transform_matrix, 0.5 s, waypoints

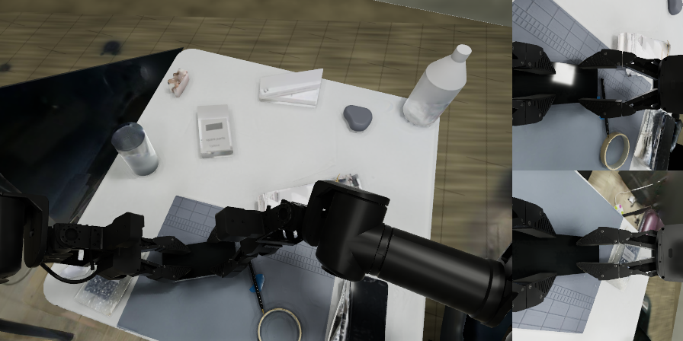R 311 145 40, -28 58 -76, 90 44 0, 55. L 278 207 38, 28 -58 -77, -90 -44 0, 32. Camera 172 10 759, 44 14 -89, 30 -95 0
right matrix: -0.337 0.898 -0.283 0.311 0.685 0.440 0.581 0.145 0.646 0.001 -0.763 0.040; gripper: 0.055
left matrix: 0.340 -0.898 0.279 0.278 -0.690 -0.439 -0.576 0.207 0.640 0.003 -0.769 0.038; gripper: 0.032

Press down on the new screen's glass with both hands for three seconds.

right matrix: -0.337 0.898 -0.283 0.311 0.688 0.440 0.577 0.145 0.642 -0.001 -0.766 0.031; gripper: 0.031
left matrix: 0.340 -0.898 0.278 0.278 -0.692 -0.439 -0.574 0.207 0.637 0.002 -0.770 0.030; gripper: 0.030
